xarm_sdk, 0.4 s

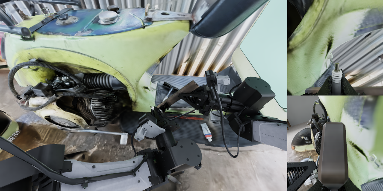R 328 -119 225, 27 96 -3, 93 -27 -26, 11. L 289 -23 182, 97 23 -3, 18 -68 71, 11. Camera 70 16 553, 61 1 -79, 1 -100 0
right.set_servo_cartesian([327.9, -118.7, 225.4, -97.5, -74.8, -8.5])
right.set_gripper_position(99)
left.set_servo_cartesian([288.7, -22.9, 181.7, 92.3, -44.4, 101.5])
left.set_gripper_position(101)

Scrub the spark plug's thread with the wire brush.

right.set_servo_cartesian([326.9, -116.8, 221.7, -99.5, -73.5, -6.3])
right.set_gripper_position(0)
left.set_servo_cartesian([290.2, -5.8, 161.5, 93.0, -40.8, 100.8])
left.set_gripper_position(0)
